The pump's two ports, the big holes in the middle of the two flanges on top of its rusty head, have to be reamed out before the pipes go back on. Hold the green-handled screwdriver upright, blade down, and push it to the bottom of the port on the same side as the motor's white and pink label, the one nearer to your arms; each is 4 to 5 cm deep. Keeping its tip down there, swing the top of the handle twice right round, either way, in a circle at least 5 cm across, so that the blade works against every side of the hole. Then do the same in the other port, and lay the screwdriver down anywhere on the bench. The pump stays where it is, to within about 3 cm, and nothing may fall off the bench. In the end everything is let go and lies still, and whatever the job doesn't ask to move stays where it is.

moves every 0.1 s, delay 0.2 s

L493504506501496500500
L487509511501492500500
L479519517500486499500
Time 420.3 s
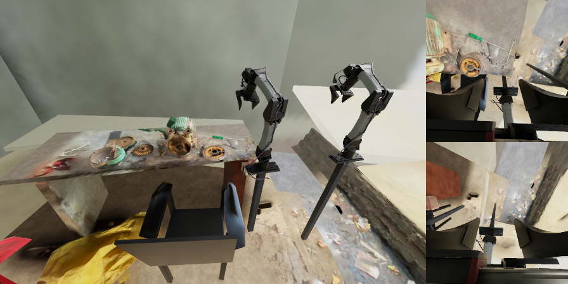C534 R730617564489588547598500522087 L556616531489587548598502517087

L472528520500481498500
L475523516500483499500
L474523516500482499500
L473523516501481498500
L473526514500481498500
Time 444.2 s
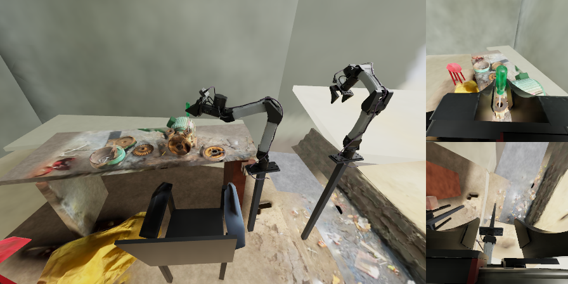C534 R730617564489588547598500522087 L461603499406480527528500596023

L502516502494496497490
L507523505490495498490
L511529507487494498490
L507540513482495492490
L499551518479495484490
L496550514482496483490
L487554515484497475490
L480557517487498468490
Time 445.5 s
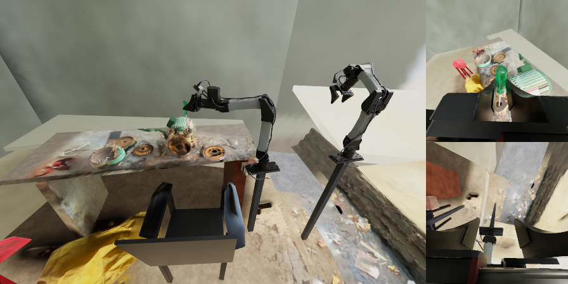C534 R730617564489588547598500522087 L456605509404500529528516594023

L492510478523501495490
L504506476522500504490
L513502471521499511490
L522503471515495516490
L527505474509492518490
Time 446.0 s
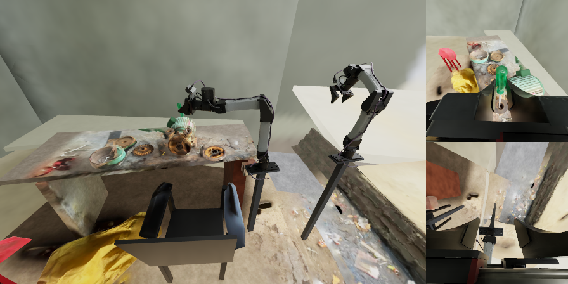C534 R730617564489588547598500522087 L450604499404503528528492596023

L529511490499493517490
L530518500491492515490
L523527511482492508490
L517535517476491502490
L503544521474492491490
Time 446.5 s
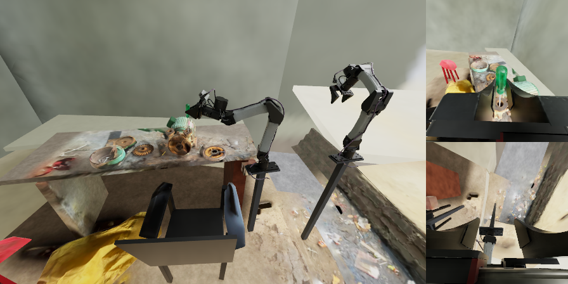C534 R730617564489588547598500522087 L463603494407475526529490595023

L493553523473493483490
L484557525475495474490
L476560528476497468490
L470557522484499464490
L469554515493501463490
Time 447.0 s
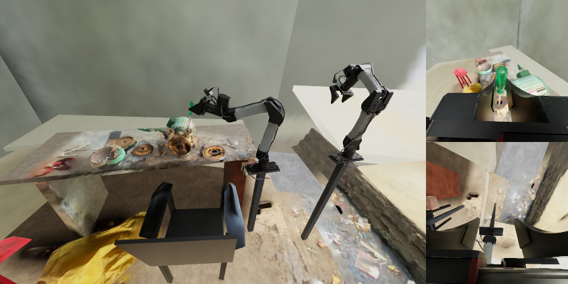C534 R730617564489588547598500522087 L464604505406481528526513596023

L470546502503501467490
L472539495511501470490
L478531485518501478490
L481523480522501485490
L494513477522501496490
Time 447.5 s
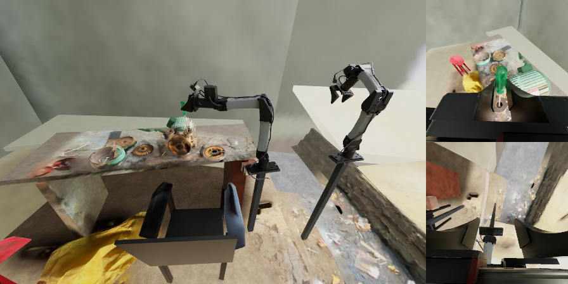C534 R730617564489588547598500522087 L452604506404505528528509596023

L502505476522500504490
L515504475518498512490
L525503473514497517490
L530507483505495518490
L531511492498493518490
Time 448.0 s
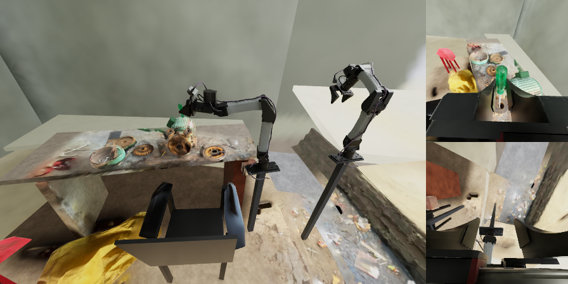C534 R730617564489588547598500522087 L453604495404495527528486595023

L527520503489492513490
L523528509482491508490
L510538517476491498490
L500548521474492489490
L495548513479493486490
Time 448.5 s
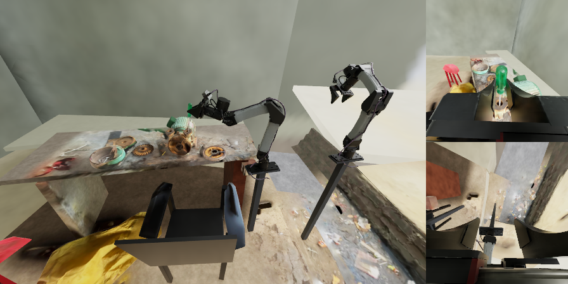C534 R730617564489588547598500522087 L465603497408473527529496596023

L488553516479495479490
L483559522478496473490
L474556524482497469490
L471552521488498467490
L471540508499500472490
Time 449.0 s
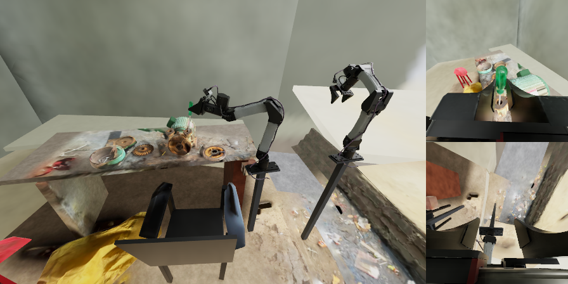C534 R730617564489588547598500522087 L465604504406480529526513596023

L474530498508502478490
L489517487514502490490
L501504481517502500490
L502500488513501502490
L500495494508501502490
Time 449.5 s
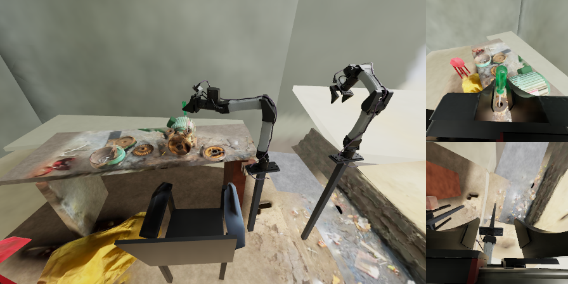C534 R730617564489588547598500522087 L455604505404498528528510596023

L496489499505501499490
L495482501504501498490
L495469501503500497490
L496464502502500497490
L495467502501500496490
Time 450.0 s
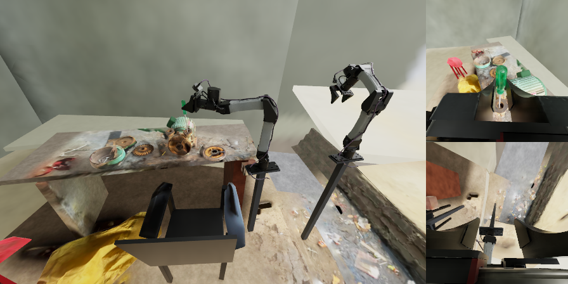C534 R730617564489588547598500522087 L455598501404493528527502596023

L493473502501500495490
L487482500501500496490
L483487499502500498490
L478504493502498499490
L475516491502498500490
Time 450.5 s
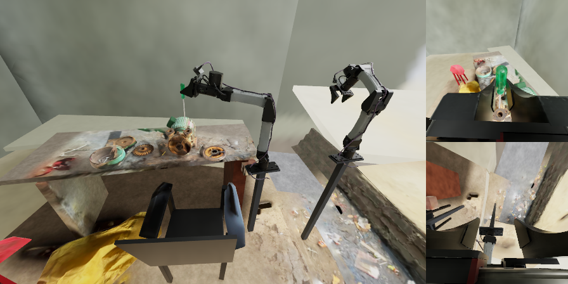C534 R730617564489588547598500522087 L456575500405486527527501596023

L475522491502498500490
L477520493503498502490
L480519497503499502490
L483519499502499500490
L484520499
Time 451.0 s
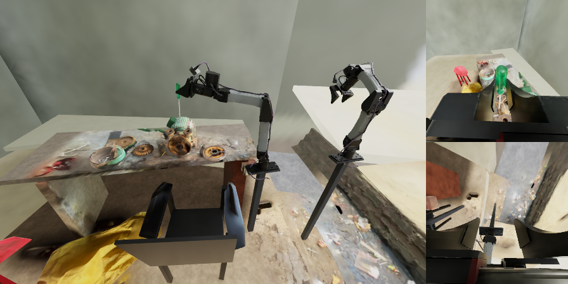C534 R730617564489588547598500522087 L450575495404483523523502597023

L485521499
L485524498502499497490
L484526499502499496490
L485526500501500496490
L486524500502500496490
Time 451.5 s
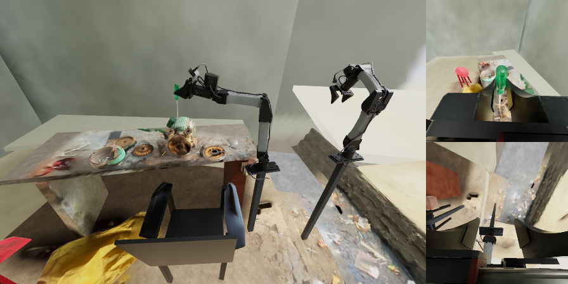C534 R730617564489588547598500522087 L449575494404481522522502598023

L488523501502500497490
L489521503502500497490
L489521503502501497490
L490519503502501497490
L490519503502501497490
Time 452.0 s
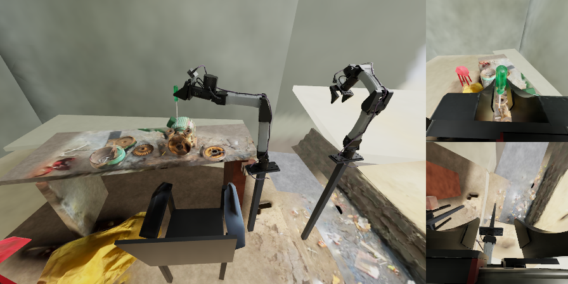C534 R730617564489588547598500522087 L448577493404482521521501598023

L490519503502500497490
L489519503502500497490
L489519503502500497490
L490519503502500497490
L490519503502500497490
L490519503502500497490
L489519503502500497490
L489519503502500497490
L490518503501500497490
L492515502
L494513502
L494513502
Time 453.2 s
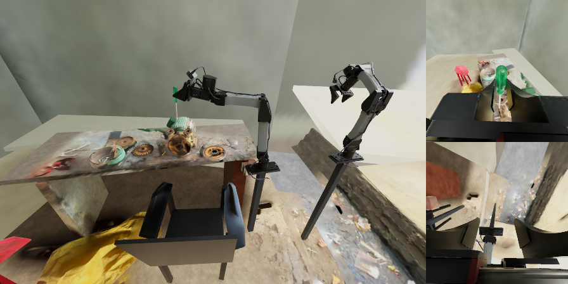C534 R730617564489588547598500522087 L447579493404483521521501598023

L494513502
L494512502
L494512502
L494512502
L494512502
L494512502
L494511502
L494510502
L496508501
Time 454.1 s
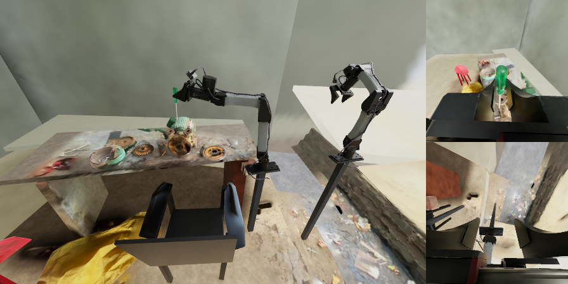C534 R730617564489588547598500522087 L446579493404483521521501598023

L497505501
L498503501
L498502501
L498502501
L498500501
L497497501502500501490
L496494501
L496491501502500502490
L494491502502500502490
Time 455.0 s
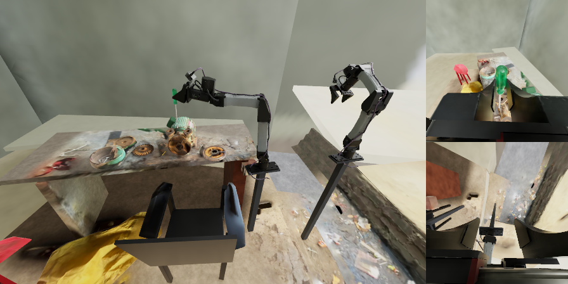C534 R730617564489588547598500522087 L445581494404484521521500598023

L494488502502500503490
L494487502502500503490
L494487502502500503490
L493488502502500503490
L493488502502500503490
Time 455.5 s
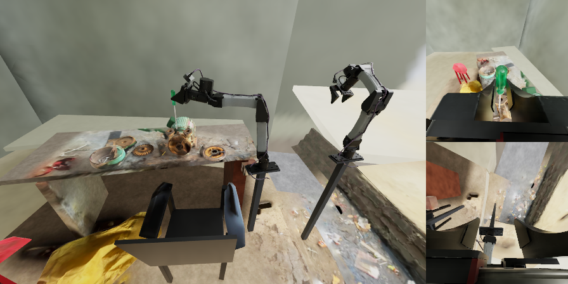C534 R730617564489588547598500522087 L443583494403486521522499598023

L493489502502500503490
L493489502502500503490
L494488502502500503490
L493488502503500503490
L493488502503500503490
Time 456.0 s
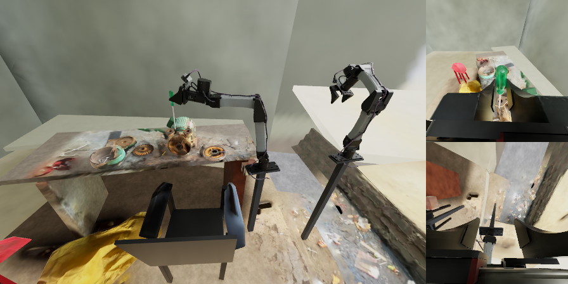C534 R730617564489588547598500522087 L440585495403486521522498598023

L493488502502500503490
L493489502502500503490
L492489502502500503490
L493490502502500503490
L492490502502500503490
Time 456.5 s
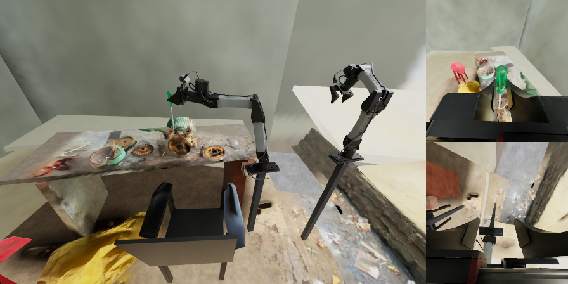C534 R730617564489588547598500522087 L437586496403487521522497598023

L492490502502500503490
L493488502502500503490
L493489502502500503490
L493490502502500503490
L493491502502500502490
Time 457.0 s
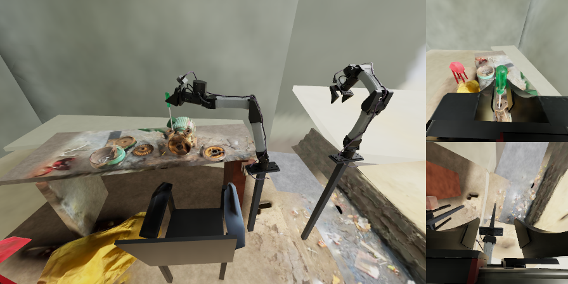C534 R730617564489588547598500522087 L434587496403487521522496598023

L493493502
L494494501
L495495501
L495495501501500501490
L495496501
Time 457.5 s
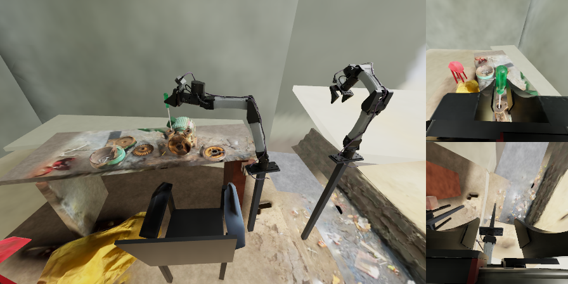C534 R730617564489588547598500522087 L432588497403487521522496597023

L495498501
L497496501
L496497501501500501490
L495500501
L494502501501500500490
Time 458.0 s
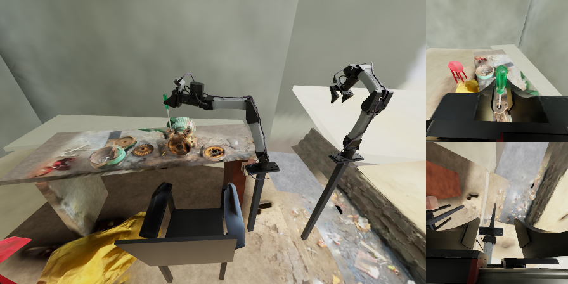C534 R730617564489588547598500522087 L431590497403488521522496597023

L494505501500500499490
L494508501
L494510501500500497490
L495510501
L496510501500500497490
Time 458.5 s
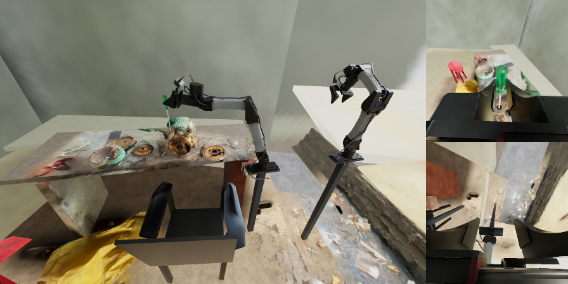C534 R730617564489588547598500522087 L430591497403488521522495597023

L496508501
L496511501
L495513501
L495515502499500497490
L495516501499500497490
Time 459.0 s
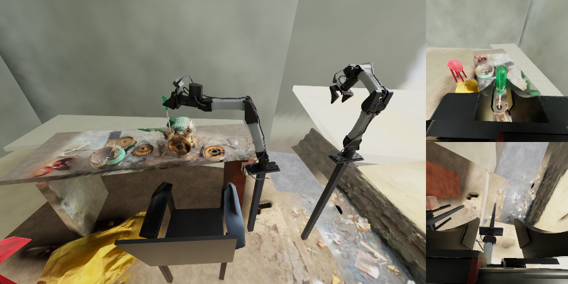C534 R730617564489588547598500522087 L429593498403489521522495597023

L498512502498500499490
L500508503498499501490
L501505503498499502490
L502502503498499503490
L504499503497499504490
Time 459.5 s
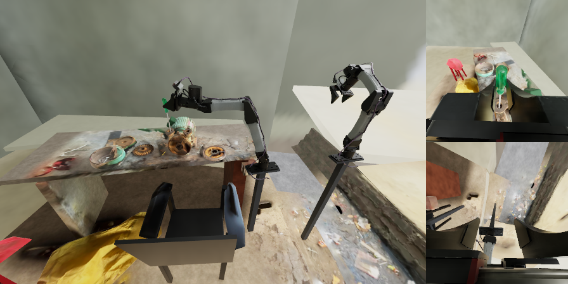C534 R730617564489588547598500522087 L428597498403491521522495597023

L504499503497499504490
L505499503497499504490
L505496503498499504490
L506497503498499503490
L507499504498499503490
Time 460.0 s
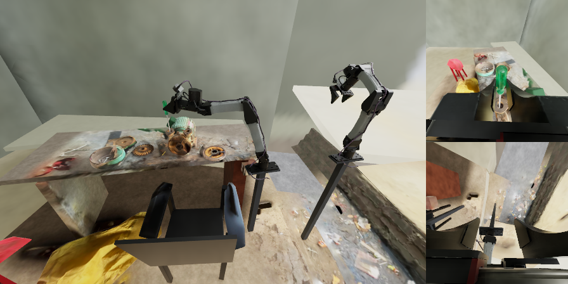C534 R730617564489588547598500522087 L428600498403490521522497598023

L508500504498499502490
L509501504
L509504502
L509505501
L509507500498498498490
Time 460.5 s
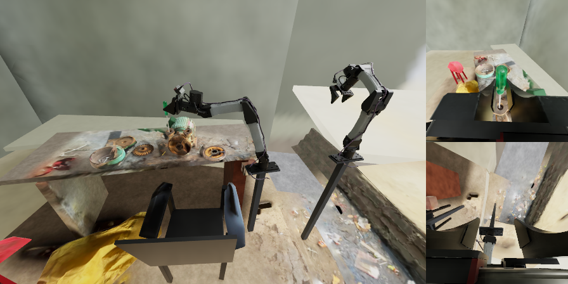C534 R730617564489588547598500522087 L428601498403486522522498598023

L508510500498498497490
L508512501498498497490
L508515501498499496490
L500500500500500500490
L500500500
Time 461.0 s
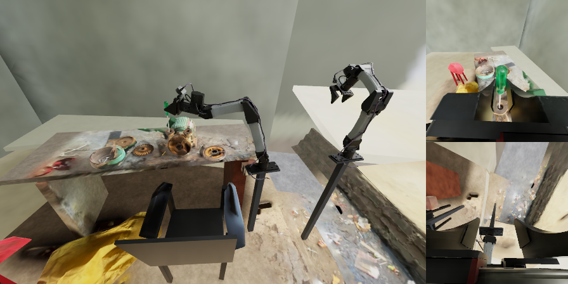C534 R730617564489588547598500522087 L430601498404483521522498598023

hold
L500500502
L506503506497500500490
L512505509495499500490
L513516510492498498490
L514527511488497496490
L508539517484497489490
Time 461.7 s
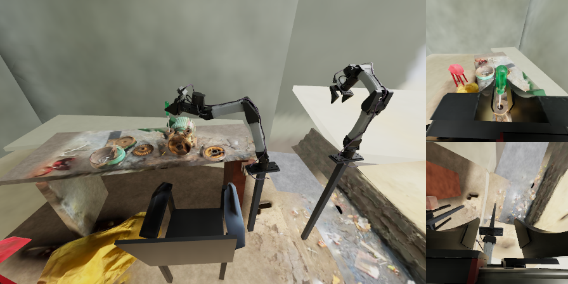C534 R730617564489588547598500522087 L430601498404481521522499598023

L503551522480497482490
L500553518482497480490
L492557518483498472490
L485563517485498465490
L475560512491500460490
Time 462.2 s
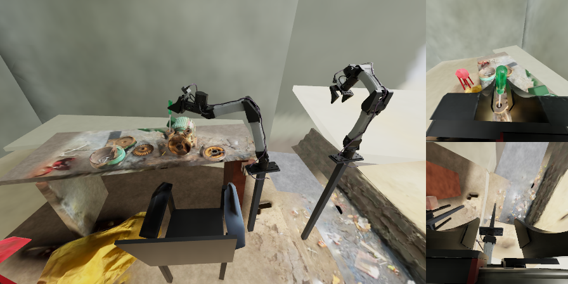C534 R730617564489588547598500522087 L434602505404481523521513597023

L473559506498501458490
L474549495507502464490
L478539491515502471490
L487525485520503482490
L492512481521502492490
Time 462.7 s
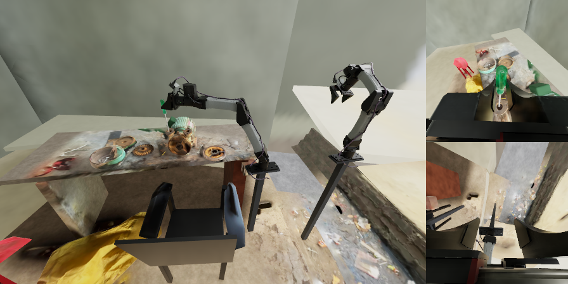C534 R730617564489588547598500522087 L422602506402505521522510597023

L502505477521502502490
L510498474520501509490
L524498473514498514490
L531499473509495517490
L524499482504495513490
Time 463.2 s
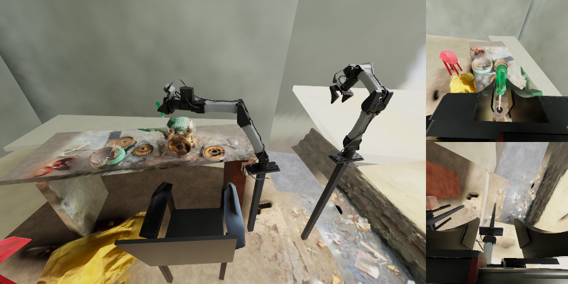C534 R730617564489588547598500522087 L421601495402497522522486596023

L524506495496495510490
L527513507490495508490
L523512506489495506490
L518520513483495501490
L515529520479495496490
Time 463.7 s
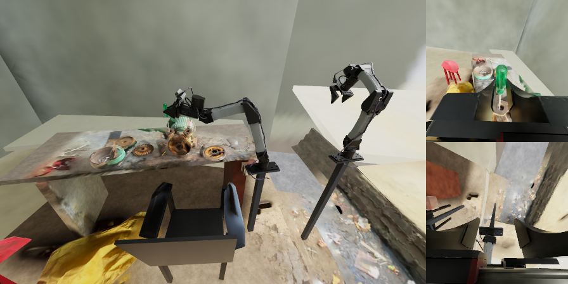C534 R730617564489588547598500522087 L431601492405477519522486597023

L509539527476496488490
L500550529474497481490
L496550521479497479490
L490554521481498473490
L484562523481498467490
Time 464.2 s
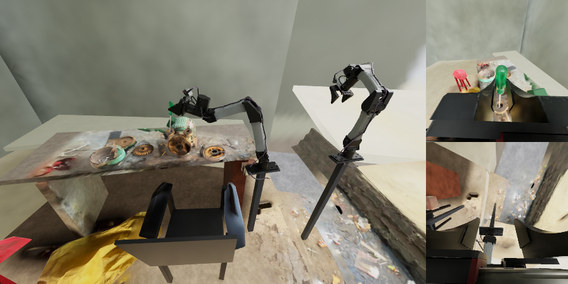C534 R730617564489588547598500522087 L436602501406475522521507598023

L475562518486498461490
L471562511491498458490
L472556502500500460490
L475549497507502464490
L481537490516503474490
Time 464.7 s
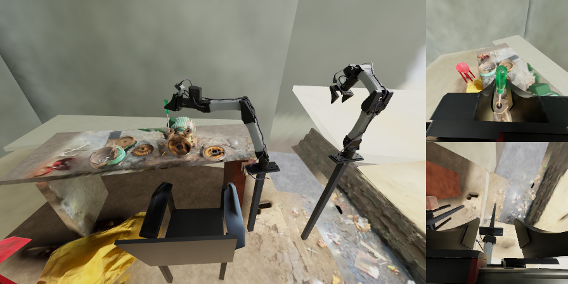C534 R730617564489588547598500522087 L428602507403494522521515597023

L483526484521503482490
L494515480521503493490
L500503478520502502490
L514500477517501511490
L526497475514499516490
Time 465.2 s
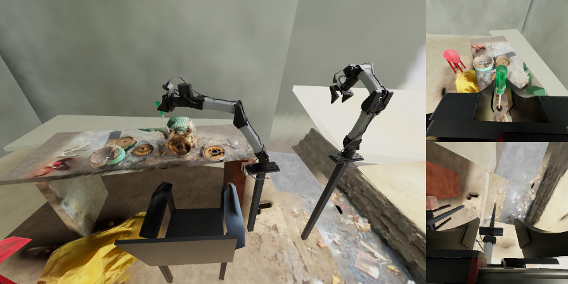C534 R730617564489588547598500522087 L418602499403505522522493597023

L523496482509499513490
L525501491501497512490
L529506498494495512490
L533514507487494510490
L530521514481493506490
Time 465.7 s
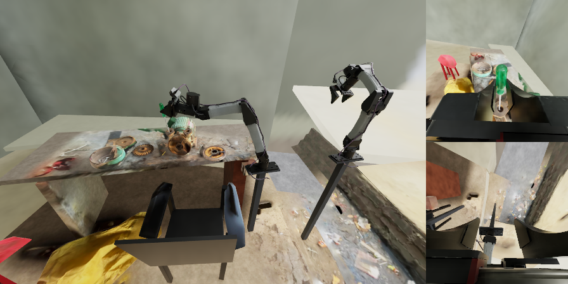C534 R730617564489588547598500522087 L426601492403484520523482596023

L517532524477495497490
L508542529474497488490
L501543522479497485490
L495551523479498478490
L490558525478498471490
